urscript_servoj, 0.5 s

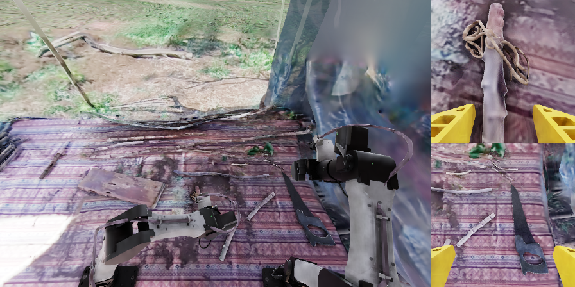R joints -14 76 96 -82 -7 -12, 274 -376 308, 49 1 -87, 1 -100 0, 94. L joints -70 123 81 -44 -42 -84, 242 -7 21, 65 18 -74, 27 -96 1, 52. Camera -50 -60 838, 64 1 -77, 1 -100 0
servoj([-0.2398, 1.3188, 1.6812, -1.4354, -0.1177, -0.2068]) # right
rq_move(0) # right
servoj([-1.2251, 2.1383, 1.4120, -0.7730, -0.7254, -1.4690]) # left
rq_move(113) # left

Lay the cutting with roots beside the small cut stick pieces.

servoj([-1.2159, 2.1536, 1.3829, -0.7514, -0.7219, -1.4702]) # left
rq_move(115) # left
